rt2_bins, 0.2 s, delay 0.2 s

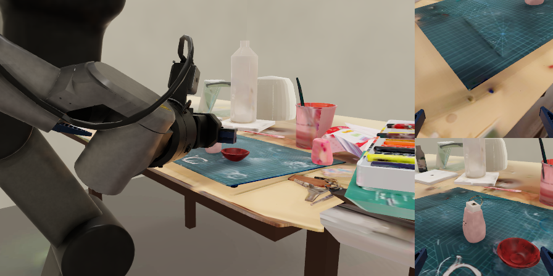R 197 -159 91, 75 65 -13, 66 -75 -2, 101. L 91 231 36, 78 -53 -34, -56 -83 0, 101. Camera -142 -729 222, 51 83 -22, 85 -52 0

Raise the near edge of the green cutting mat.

0 118 123 118 125 132 118 0 128 128 128 128 128 128 0
